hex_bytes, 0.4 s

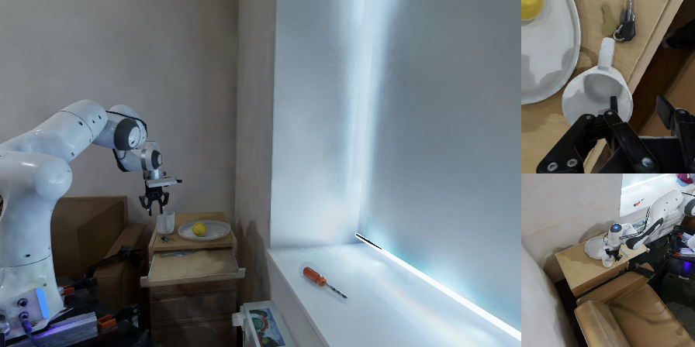R -502 395 1442, 5 100 1, -79 5 -61, 50. Camera 550, 0 13 99, 100 -2 0

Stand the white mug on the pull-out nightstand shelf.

8037FF8BF7FB7FD80F6DC
